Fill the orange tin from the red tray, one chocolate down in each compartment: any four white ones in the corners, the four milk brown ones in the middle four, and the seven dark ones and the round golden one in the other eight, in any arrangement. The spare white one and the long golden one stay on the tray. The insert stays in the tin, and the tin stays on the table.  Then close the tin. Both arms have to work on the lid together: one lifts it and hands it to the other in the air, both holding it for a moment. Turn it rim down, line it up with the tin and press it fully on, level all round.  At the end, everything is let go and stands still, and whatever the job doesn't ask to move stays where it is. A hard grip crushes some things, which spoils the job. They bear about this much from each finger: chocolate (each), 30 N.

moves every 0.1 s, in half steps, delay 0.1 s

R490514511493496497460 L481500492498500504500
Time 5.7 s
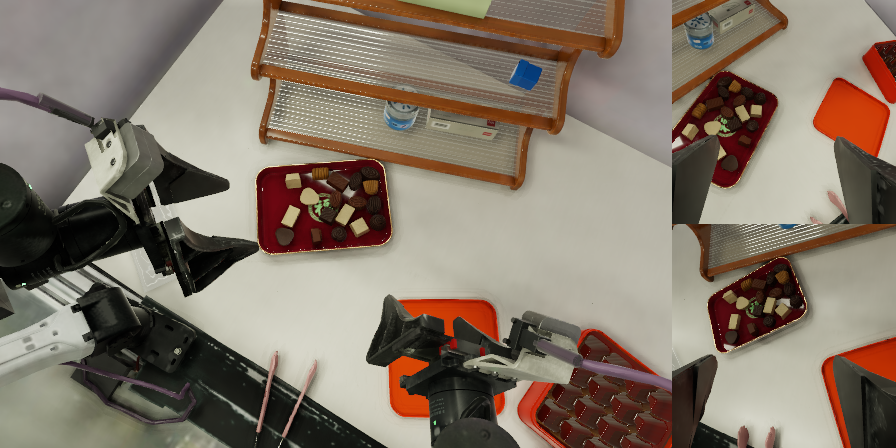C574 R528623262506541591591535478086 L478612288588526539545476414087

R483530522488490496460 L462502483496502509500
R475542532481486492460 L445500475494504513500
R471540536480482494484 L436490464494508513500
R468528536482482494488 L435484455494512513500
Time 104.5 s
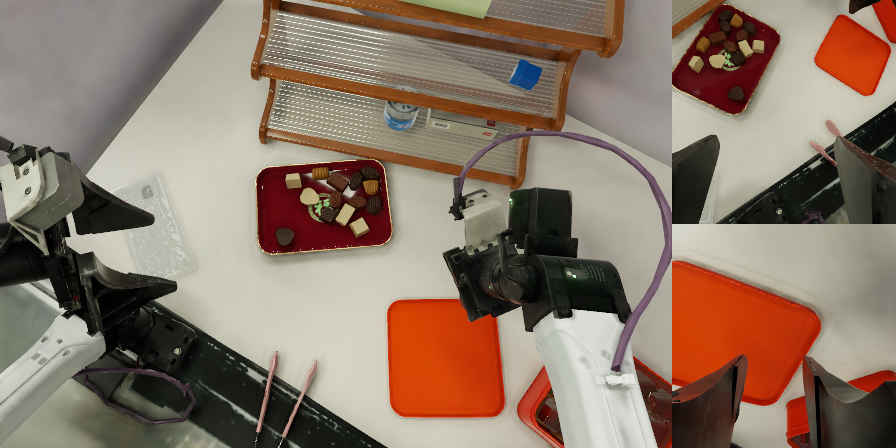C574 R554667272491597522592500539040 L458613278584544532545476414087

R411498581519496508500
R411496584519496508500
R411496581517496509500
R411496581517496509500
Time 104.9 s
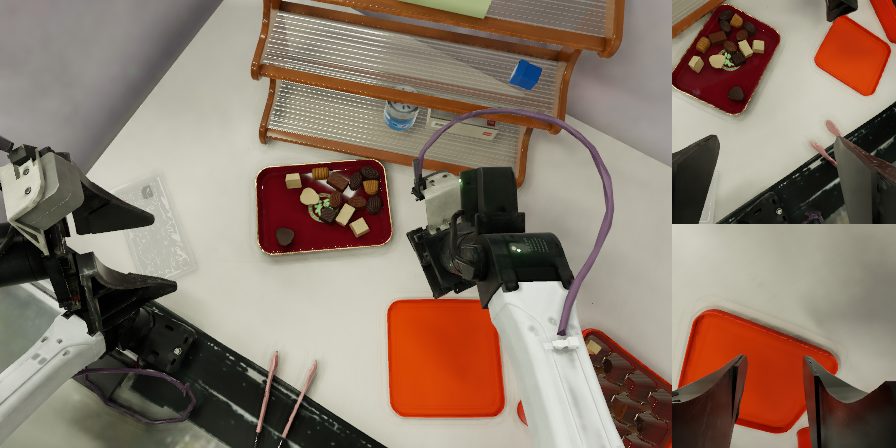C574 R542669281489596525590500543040 L458613278584544532545476414087

R410496580517496509500
R409496578516496507500
R409498578516496507500
R413498576516496507500
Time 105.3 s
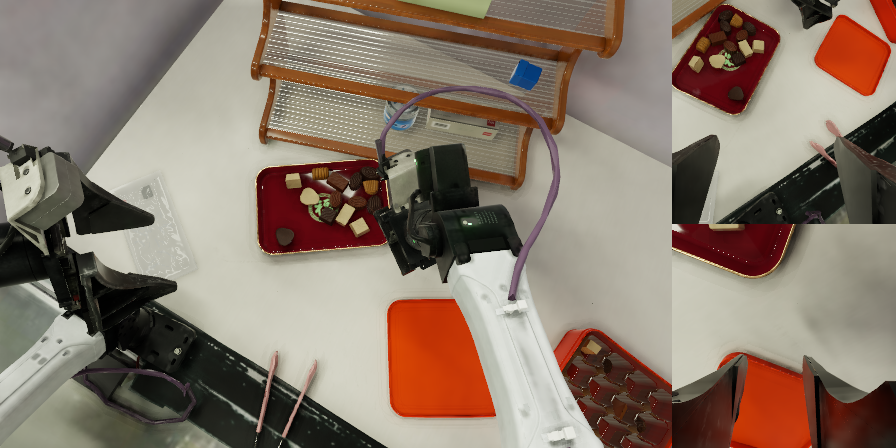C574 R531671290486595527589500547040 L458613278584544532545476414087

R434496556514498508500
R442500551513500506500
R448502545513500506500
R447502551513500506500
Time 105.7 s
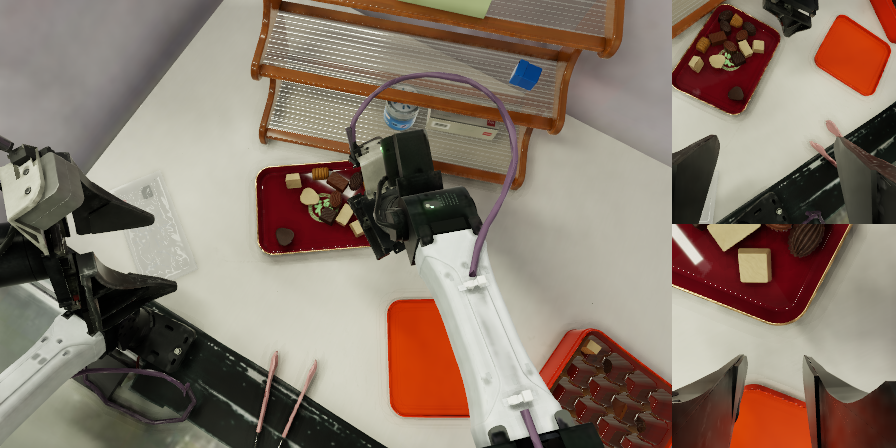C574 R523673296484594528587500549040 L458613278584544532545476414087

R451502543512500504500
R455502538512500504500
R462500534512502504500
R465498535512502504500
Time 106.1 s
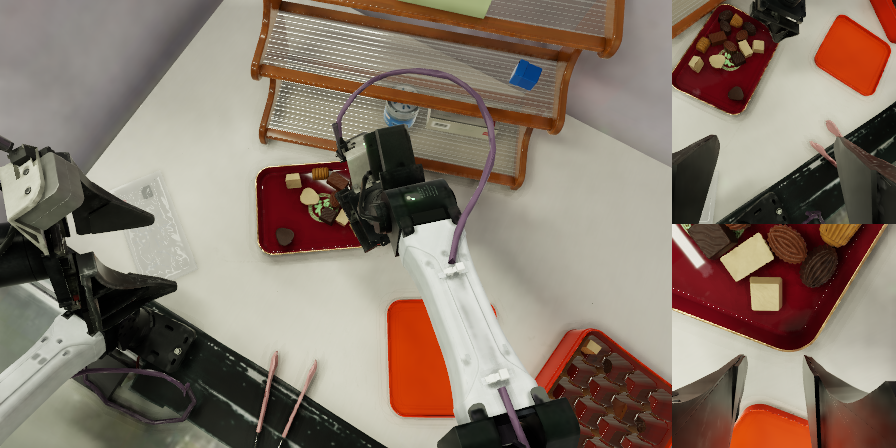C574 R518676299483594528587501550040 L458613278584544532545476414087

R468498536512502504500
R467498534512502504500
R467498534512502504500
R466496532512502504500
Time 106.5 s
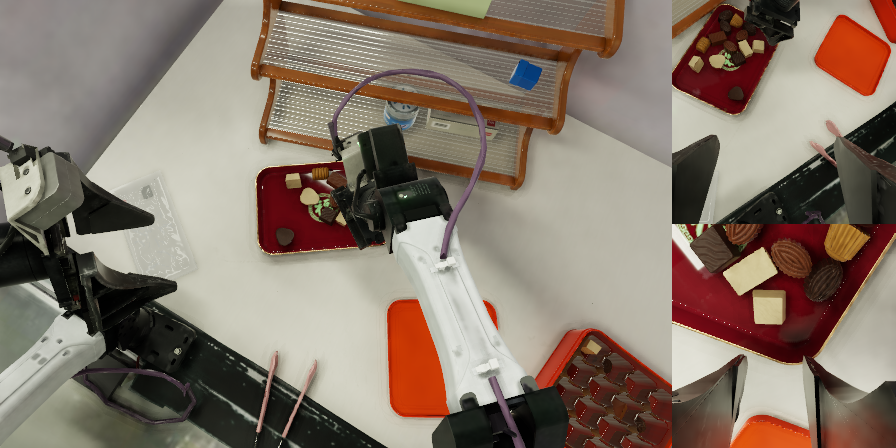C574 R517679300482594529587501550040 L458613278584544532545476414087

R468492533512502504500
R473490528511502503500
R476486526511502503500
R478484525511502503500
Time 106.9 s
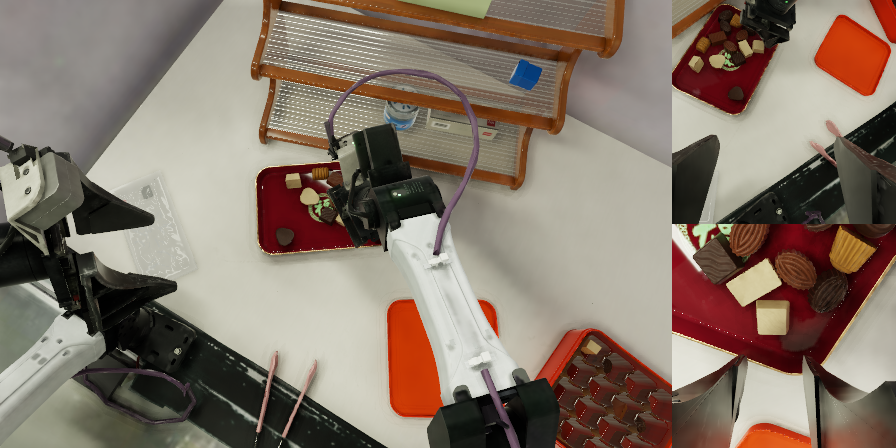C574 R515680301482594529587501549040 L458613278584544532545476414087

R478486522511500503500
R478486522511500503500
R481488519511500503500
R486492515508500502500
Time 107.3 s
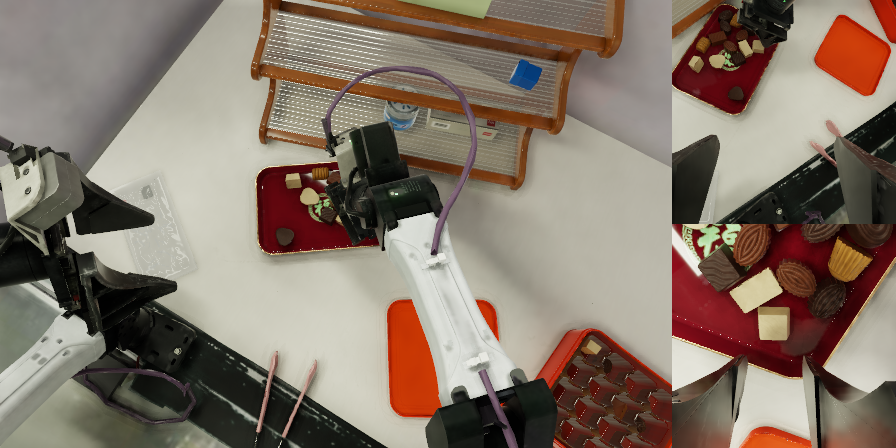C574 R514679303482593531587500549040 L458613278584544532545476414087

R495496510
R500496504
hold
hold
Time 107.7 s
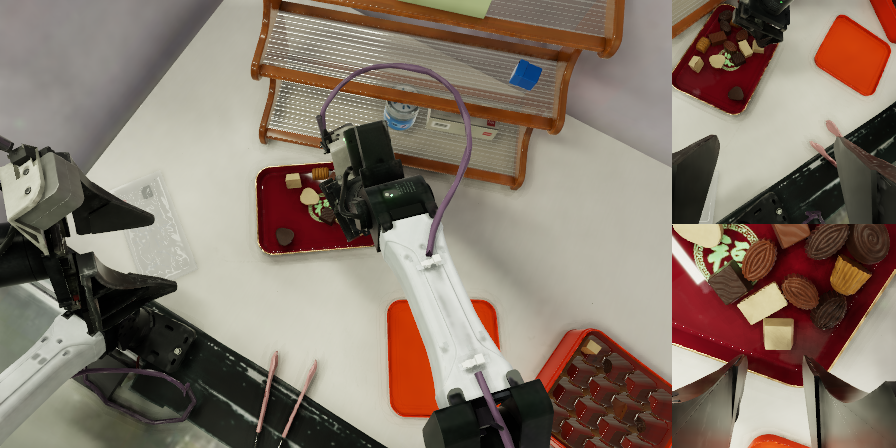C574 R512678304481592534587500549040 L458613278584544532545476414087

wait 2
R504510500
R504520500
R506530499498502501500
R508542498
R509550492495502499500
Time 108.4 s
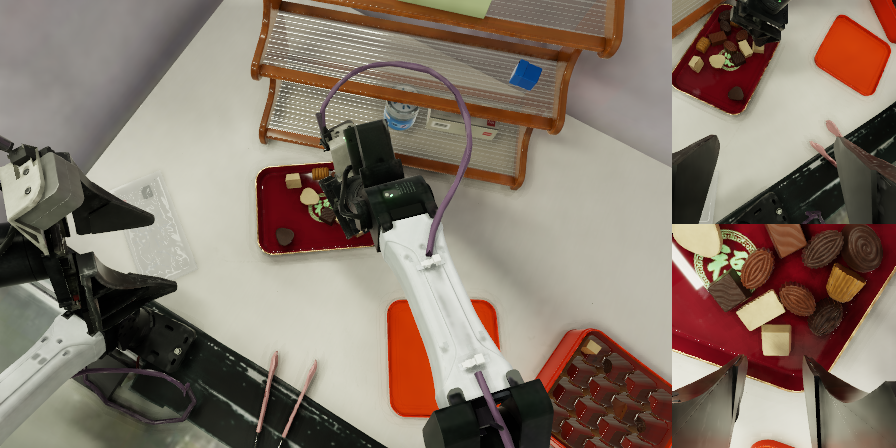C574 R512678306481591536587499549040 L458613278584544532545476414087

R510554489493502500500
R510552489492502498500
R510546489493502500500
R508544490495502499500
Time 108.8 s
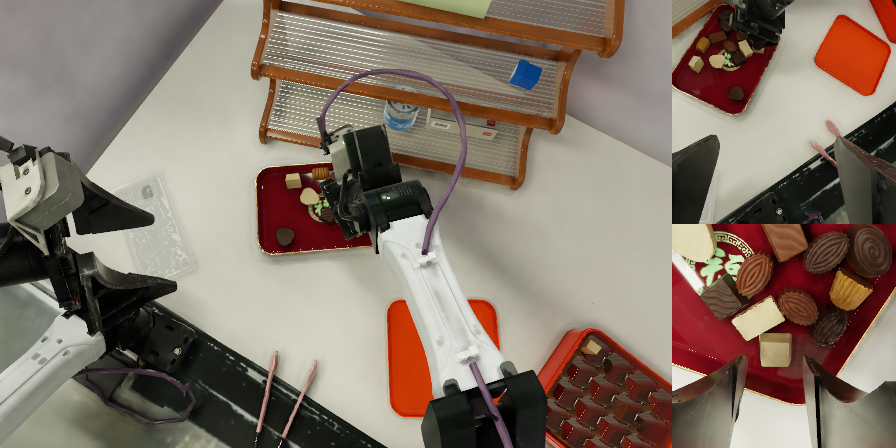C574 R512682306481591536587499549040 L458613278584544532545476414087

R509538488495502499500
R509538488495502499500
R509538488493502500500
R511536487492502498500
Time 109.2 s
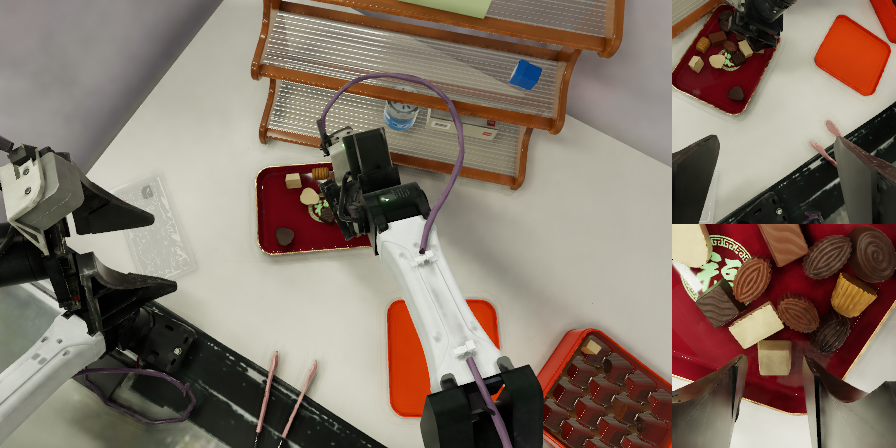C574 R511684307481591537587499549040 L458613278584544532545476414087

R511534484492500498500
R511530484492500498500
R511526484492500498500
R511524484492500498500
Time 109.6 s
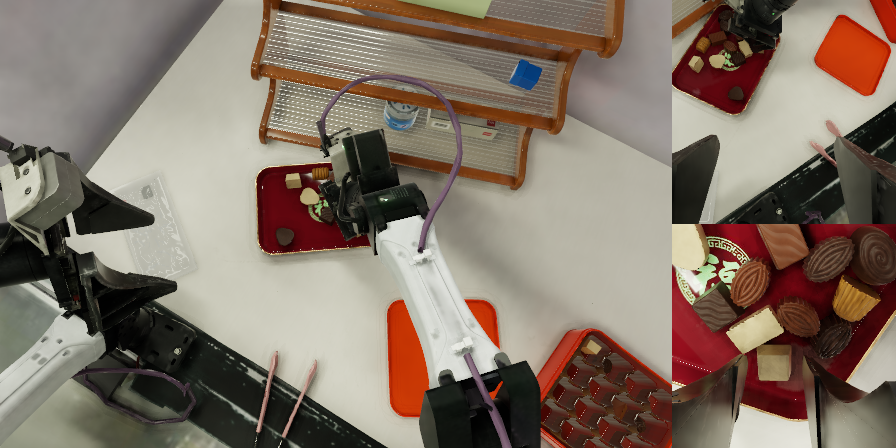C574 R511686307481591537587499549040 L458613278584544532545476414087

R511524484492500498500
R510524485492500498500
R506518487
R502510492
R501502495
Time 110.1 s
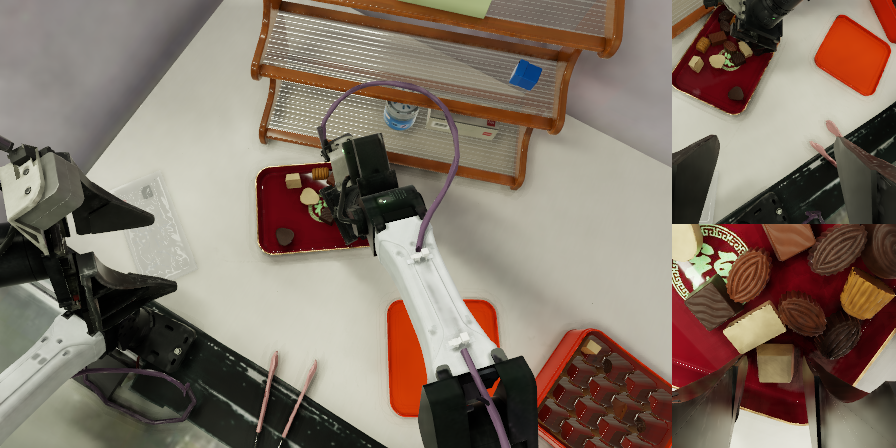C574 R512689305481592534587500549040 L458613278584544532545476414087

R501498497
R501496497
R501496497
R501496497
R501496497
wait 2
R500496500
R501496502
R501496502
R501496502
R501494502
R499496503
R499496503
R499496503
R499496503503500501479
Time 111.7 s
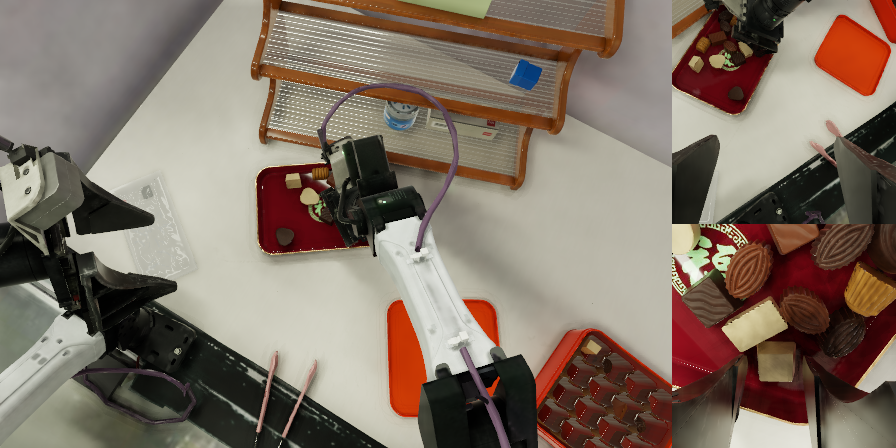C574 R512689305482593533587500549040 L458613278584544532545476414087

R499496503503500501479
R499496503503500501485
R499494503503500501493
R499494503503500501493
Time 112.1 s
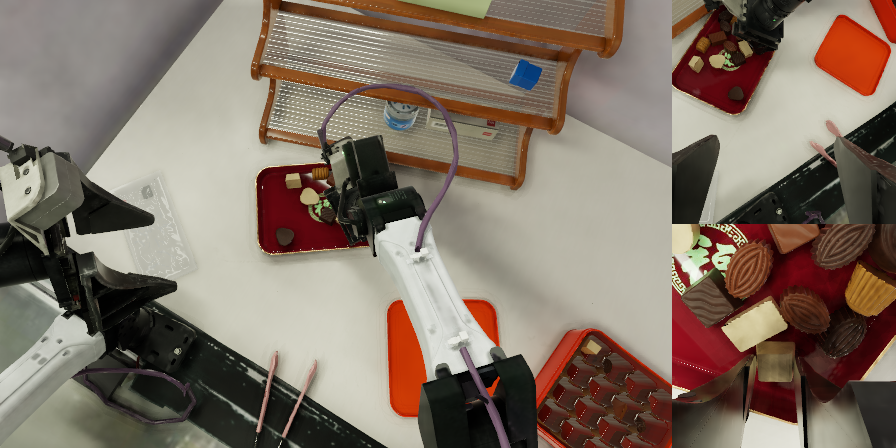C574 R512689305482593533587500549027 L458613278584544532545476414087

R499494503503500501493
R499494503
R499494503
R499494503
R499496503
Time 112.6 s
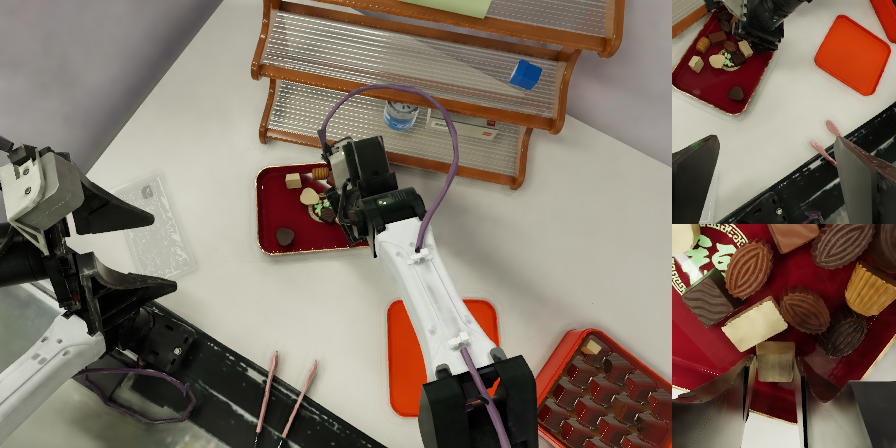C574 R512689305482593533587500549027 L458613278584544532545476414087

R499496503
R499496503
R499496503
R499496503
R499496503
R499496503
R499496503
R499496503
hold
hold
hold
R501496502
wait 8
R500488500
R500478500
R500466500
R498458501
R498442501
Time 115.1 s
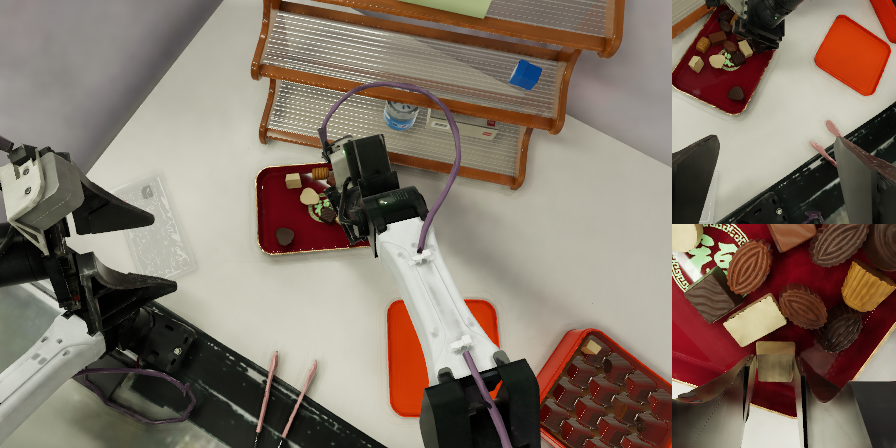C574 R512687305481592534587500549027 L458613278584544532545476414087

R499430498
R505420492
R511414487497502499490
R524426474497504499490
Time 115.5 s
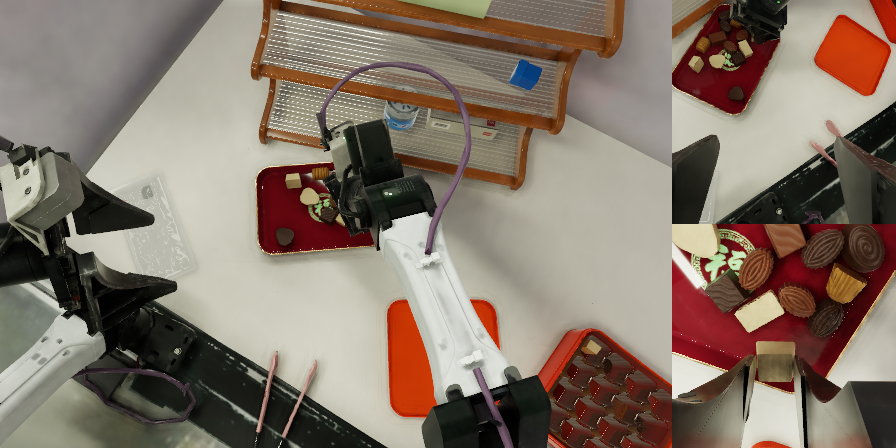C574 R512677306481591536587499549027 L458613278584544532545476414087

R538440466496506498504
R547458458496510498500
R553478452495510499500
R555500448493512497490
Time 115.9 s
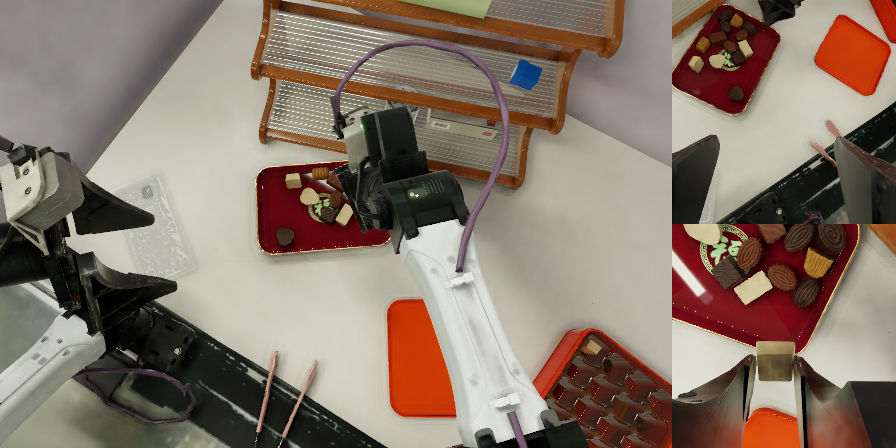C574 R517664304481590540589498546027 L458613278584544532545476414087

R554510454493514497490
R553514461498514497504
R553512468502516496500
R557514470505520497500
